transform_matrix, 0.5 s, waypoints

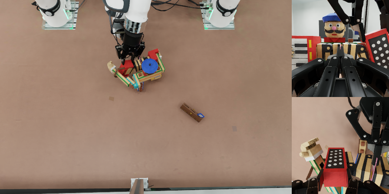R 428 -52 222, 37 -22 -91, -32 88 -34, 45. L 377 -1 181, 90 35 25, 35 -94 3, 1. Camera 885 16 1050, -32 2 -95, 1 100 2
right matrix: -0.872 -0.325 0.366 0.428 -0.419 0.882 -0.217 -0.052 -0.252 -0.342 -0.905 0.222; gripper: 0.045
left matrix: -0.246 0.353 0.902 0.377 -0.064 -0.935 0.349 -0.001 0.967 0.028 0.253 0.181; gripper: 0.001

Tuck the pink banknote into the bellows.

right matrix: -0.873 -0.329 0.359 0.427 -0.421 0.881 -0.216 -0.053 -0.245 -0.340 -0.908 0.221; gripper: 0.004
left matrix: -0.239 0.353 0.905 0.378 -0.063 -0.935 0.348 -0.001 0.969 0.026 0.246 0.179; gripper: 0.016
